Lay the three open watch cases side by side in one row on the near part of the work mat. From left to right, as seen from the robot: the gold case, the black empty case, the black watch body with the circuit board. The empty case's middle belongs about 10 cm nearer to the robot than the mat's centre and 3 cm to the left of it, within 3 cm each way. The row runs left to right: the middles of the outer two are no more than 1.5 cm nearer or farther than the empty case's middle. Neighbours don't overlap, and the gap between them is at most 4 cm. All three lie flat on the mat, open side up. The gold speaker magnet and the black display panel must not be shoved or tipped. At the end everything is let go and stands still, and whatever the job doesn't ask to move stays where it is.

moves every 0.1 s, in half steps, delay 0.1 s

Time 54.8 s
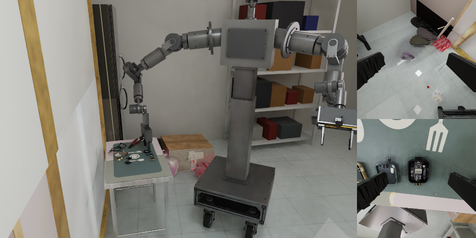C520 R441722704501600500465500594095e418595763 L666623507470569435410502543096e720628603 E500552

R498474501
R500484500
hold
hold
hold
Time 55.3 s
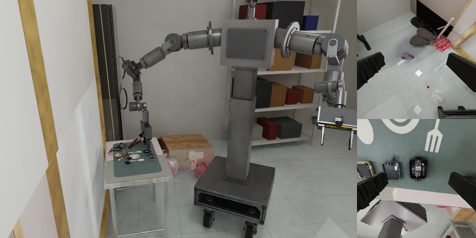C520 R441718704501600500465500594095e416591764 L666623507470569435410502543096e720628603 E500552

hold
R499478498e491488504
R498428496e474458510
R499394498e462436513
R498414501499500503500e470446512
R496466502e487478506
R498496501
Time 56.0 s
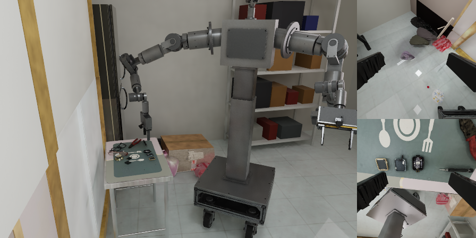C520 R441700704500600500465500594095e411582766 L666623507470569435410502543096e720628603 E500552

hold
hold
hold
hold
hold
